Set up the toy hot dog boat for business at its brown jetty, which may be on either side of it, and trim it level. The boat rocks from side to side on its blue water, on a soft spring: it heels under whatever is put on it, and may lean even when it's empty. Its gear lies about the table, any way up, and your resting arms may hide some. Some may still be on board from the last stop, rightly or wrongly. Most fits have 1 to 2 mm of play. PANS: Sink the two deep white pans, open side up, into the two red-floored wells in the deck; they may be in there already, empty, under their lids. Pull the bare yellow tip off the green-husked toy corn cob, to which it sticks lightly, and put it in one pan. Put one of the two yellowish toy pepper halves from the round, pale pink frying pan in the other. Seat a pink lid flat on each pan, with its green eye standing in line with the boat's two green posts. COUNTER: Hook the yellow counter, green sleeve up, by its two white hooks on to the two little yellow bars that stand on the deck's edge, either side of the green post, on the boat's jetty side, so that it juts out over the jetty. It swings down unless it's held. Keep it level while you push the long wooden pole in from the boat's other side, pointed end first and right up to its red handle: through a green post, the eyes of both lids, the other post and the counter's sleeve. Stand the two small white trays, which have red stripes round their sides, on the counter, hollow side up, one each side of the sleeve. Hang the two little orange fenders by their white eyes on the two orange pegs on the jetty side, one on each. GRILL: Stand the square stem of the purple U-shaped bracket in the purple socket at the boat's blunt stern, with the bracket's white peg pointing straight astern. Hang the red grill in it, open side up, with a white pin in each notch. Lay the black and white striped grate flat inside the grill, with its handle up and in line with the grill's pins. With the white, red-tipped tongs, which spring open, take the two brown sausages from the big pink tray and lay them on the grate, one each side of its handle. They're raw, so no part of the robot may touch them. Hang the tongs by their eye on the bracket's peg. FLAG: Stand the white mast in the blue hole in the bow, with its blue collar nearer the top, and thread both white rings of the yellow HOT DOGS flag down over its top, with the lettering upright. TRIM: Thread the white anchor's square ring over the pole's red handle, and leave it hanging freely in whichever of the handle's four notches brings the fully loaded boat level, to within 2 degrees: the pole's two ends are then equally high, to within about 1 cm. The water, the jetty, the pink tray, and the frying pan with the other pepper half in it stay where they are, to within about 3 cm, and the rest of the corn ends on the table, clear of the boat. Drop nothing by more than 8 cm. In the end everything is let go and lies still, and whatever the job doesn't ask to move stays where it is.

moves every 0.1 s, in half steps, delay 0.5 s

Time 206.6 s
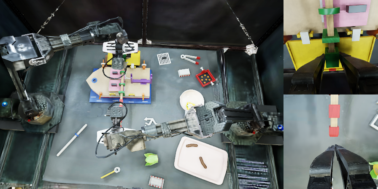C570 R476708280500597525600500501000 L478701373500600507400500503024

R498510498
R498510500
R498512500
R498512498
R500514502
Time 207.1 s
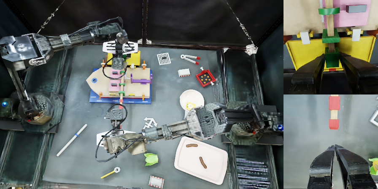C570 R476706278499597524600501502000 L478701373500600507400500503024

R500512502
R500508502
hold
hold
hold
hold
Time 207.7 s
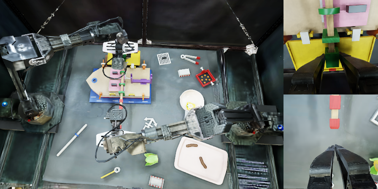C570 R475707278499597524600501501000 L478701373500600507400500503024

L502500500498500500490
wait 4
L502502502
L502504504
L500502504
hold
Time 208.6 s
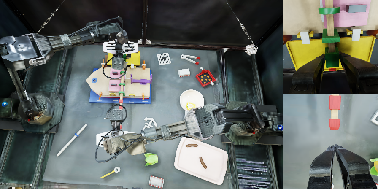C570 R475707278499597525600500501000 L478701372500600507400500503024

hold
hold
hold
hold
hold
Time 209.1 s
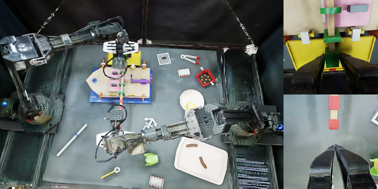C570 R475708278499597525600500501000 L478701372500600506400500503024

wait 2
R500502504
R502504508500502498500
R503506514
R503508516
R503504518500504498500
R503500520
R503502522502506496500
R503500520502506496500
R501498520
R497494522
R497496522
R497494524
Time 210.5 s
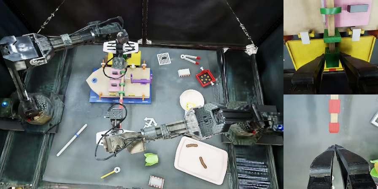C570 R475708279500597525600500500000 L478701373500600506400500503024

R497494522502502500500
R499492522
R499492520
R499492522
R499490522
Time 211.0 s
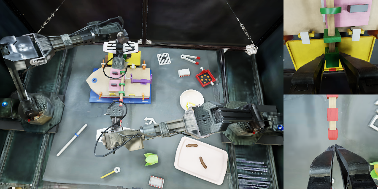C570 R476708282502597525600498497000 L478701373500600506400500503024

R499488524
R499486522500500502500
R501488522
R501486522
R501482524
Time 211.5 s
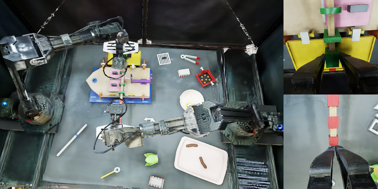C570 R476708285503597526600498497000 L478701373500600506400500503024

R501480526
R501480528
R501480528
R501482528
R501480528
